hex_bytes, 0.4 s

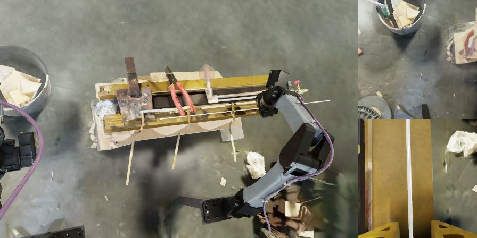R 690 952 297, 49 87 7, 17 -2 -99, 19. L -170 662 81, -7 89 46, 99 0 15, 93. Camera 973, 31 93 22, 95 -32 0

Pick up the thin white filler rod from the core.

80F809803800800800CD0800800800800800800000
